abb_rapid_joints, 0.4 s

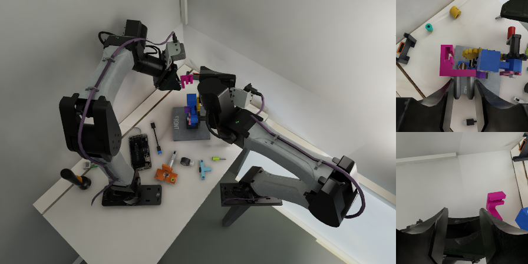R joints 46 54 42 -8 48 105, 299 -44 276, 97 -6 -23, -23 1 -97, 43. L joints -8 93 84 -59 53 61, 326 42 208, 12 -82 -56, -99 -16 2, 27. Camera -192 -8 837, 47 -2 -88, -2 -100 1
T_ROB_R: MoveAbsJ [46.1,54.5,42.5,-8.0,47.9,104.7], vmax, fine, tool0;
T_ROB_R: g_MoveTo 43.4;
T_ROB_L: MoveAbsJ [-7.9,93.3,83.7,-58.5,52.7,61.3], vmax, fine, tool0;
T_ROB_L: g_MoveTo 27.0;

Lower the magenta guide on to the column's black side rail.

T_ROB_R: MoveAbsJ [46.2,54.5,42.5,-8.0,48.0,104.7], vmax, fine, tool0;
T_ROB_L: MoveAbsJ [-7.6,91.6,77.0,-59.4,54.7,71.2], vmax, fine, tool0;
T_ROB_L: g_MoveTo 13.7;
